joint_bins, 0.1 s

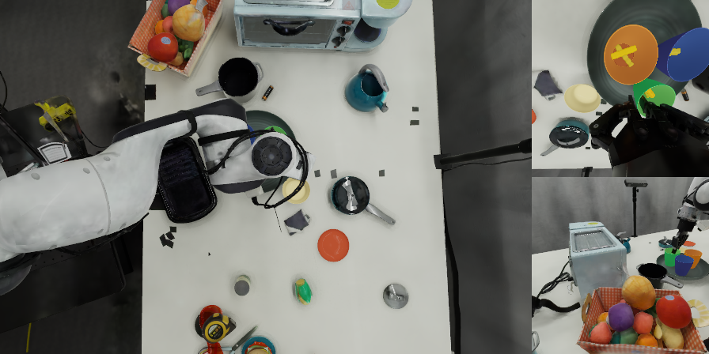R joints -21 52 17 -85 -6 143 -8, 737 -70 76, 13 14 -98, -5 99 13, 20. Camera 657 -183 938, 3 7 -100, 95 -32 0

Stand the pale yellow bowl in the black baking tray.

128 128 128 128 128 128 128 59
